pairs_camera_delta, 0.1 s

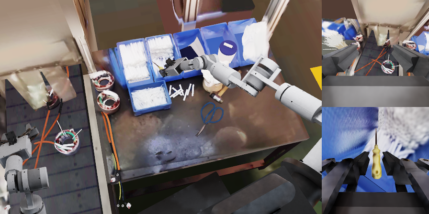R 18 -203 1686, -42 -4 91, 68 -68 28, 30. L -537 90 1181, -35 -36 86, 90 -39 20, 74. Base. Camera 1506, 0 -40 -92

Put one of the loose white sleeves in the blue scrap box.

R: position x=-3 y=-3 z=-4 rotation rx=-0.2 ry=-0.3 rz=+0.7 grip=+3 | base forward=+0 left=+0 turn_left=+0.0
